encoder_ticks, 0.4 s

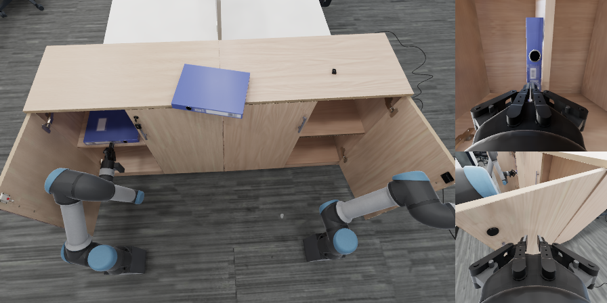R joints -264 -60 29 -13 -68 -161, 273 -1029 -97, 30 70 -64, 92 -38 2, 24. L joints -196 -53 131 -258 -75 90, 610 631 -380, 100 -2 0, 0 0 -100, 4. Camera -119 -3 948, 44 -3 -90, -6 -100 0
-956,1365,2379,1897,1275,213,24,-181,1448,3535,-886,1196,3074,4

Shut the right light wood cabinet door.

-956,1370,2386,1904,1270,209,24,-223,1374,3660,-935,1238,3073,40
